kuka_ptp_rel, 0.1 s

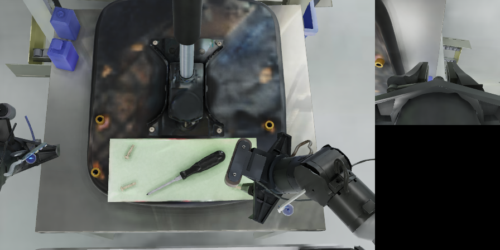R joints 37 67 -49 12 60 -37, 174 -120 111, 14 32 -94, -93 38 -1, 23. L joints 1 59 -48 2 57 -3, 239 306 132, 45 3 -89, -8 100 0, 24. Camera 27 3 919, 30 0 -95, -2 -100 0

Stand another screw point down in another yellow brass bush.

R: PTP_REL {A1 0.48, A2 0.17, A3 0.05, A4 -0.12, A5 -0.17, A6 -0.28}
R: GRIP(23.6)
L: PTP_REL {A1 0.78, A2 -0.02, A3 0.19, A4 0.05, A5 -0.31, A6 0.01}
L: GRIP(24.5)
